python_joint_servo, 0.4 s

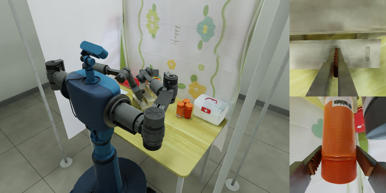R joints -3 109 -45 -126 -38 41, 582 103 208, 65 53 -54, -63 77 0, 49. L joints 4 88 -78 -70 76 -52, 445 69 55, 32 -15 -93, -44 -90 -1, 0. Camera -492 -752 940, 63 53 -56, 64 -77 0
right.servo_j([-0.048, 1.901, -0.777, -2.201, -0.671, 0.710])
right.gripper.move(0.049)
left.servo_j([0.066, 1.530, -1.353, -1.220, 1.332, -0.900])
left.gripper.move(0.000)

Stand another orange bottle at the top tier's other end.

right.servo_j([-0.056, 1.901, -0.778, -2.214, -0.664, 0.713])
right.gripper.move(0.039)
